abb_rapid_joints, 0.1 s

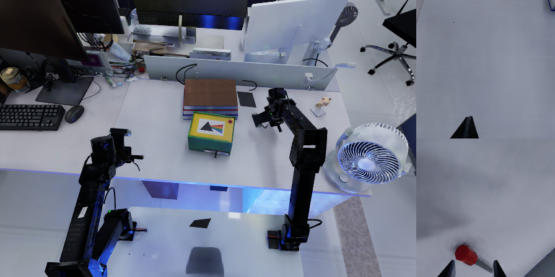R joints 4 127 102 -35 11 -106, 546 -289 48, 46 -17 -87, 85 35 39, 28. L joints 9 45 39 -36 6 7, 263 321 156, 70 0 -71, -1 -100 -1, 0. Camera -137 9 932, 52 1 -85, 5 -100 2
T_ROB_R: MoveAbsJ [4.4,127.1,101.9,-34.7,11.4,-105.5], vmax, fine, tool0;
T_ROB_R: g_MoveTo 28.4;
T_ROB_L: MoveAbsJ [9.5,45.4,38.7,-36.3,5.8,7.2], vmax, fine, tool0;
T_ROB_L: g_MoveTo 0.0;

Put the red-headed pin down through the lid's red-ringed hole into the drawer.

T_ROB_R: MoveAbsJ [3.8,130.8,108.5,-41.0,15.5,-114.5], vmax, fine, tool0;
T_ROB_R: g_MoveTo 29.2;
